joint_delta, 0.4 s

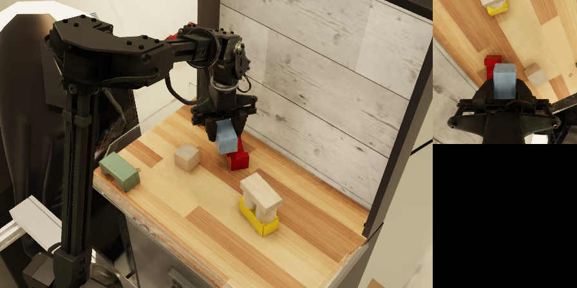R joints 14 21 10 1 60 -45, 339 85 69, -1 0 -100, -85 53 0, 29. Camera -99 -299 677, 50 45 -74, 67 -74 0

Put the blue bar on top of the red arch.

R481520474503501498471
